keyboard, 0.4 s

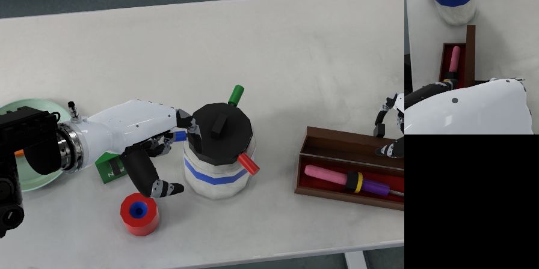R 307 781 409, -61 79 7, 15 2 99, 49, tips -27 110 189, -31 180 207, -38 125 157, -59 130 148, -79 136 140. L -19 585 261, 64 70 -30, 41 2 91, 51, tips 9 107 196, 10 190 202, 23 127 151, 45 133 145, 66 138 140. Camera 888, 0 88 47, 100 0 0

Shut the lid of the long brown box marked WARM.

R> a4 r3 s23 i11 j1 z6 L> z5
